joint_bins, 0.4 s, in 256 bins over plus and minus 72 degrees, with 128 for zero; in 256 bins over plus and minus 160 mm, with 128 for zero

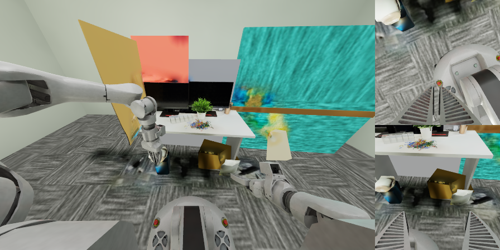R joints -119 0 16 -174 8 -77 9, 198 -264 106, 74 3 -67, 2 -100 -2, 119. L joints -38 53 119 -106 -157 60 56, 282 200 108, 0 0 -100, -40 -92 0, 10. Base. Camera -122 29 603, 85 -1 -52, 0 -100 0

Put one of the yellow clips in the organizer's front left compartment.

128 128 128 128 128 128 128 253 128 128 128 128 128 128 128 24 143 123 128
